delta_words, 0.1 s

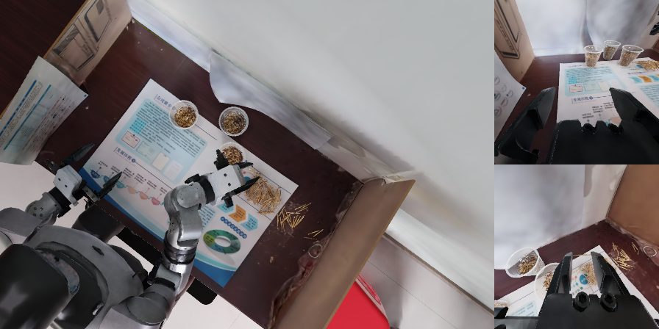R -3 1078 66, 78 51 35, 41 1 -91, 27. L -324 1111 93, 68 30 66, 70 1 -72, 81. Camera 1187, -1 100 8, 100 1 0

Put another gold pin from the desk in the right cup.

R left 20 down 3 away 10 tipnear 1 ccw 6 close 1 L right 0
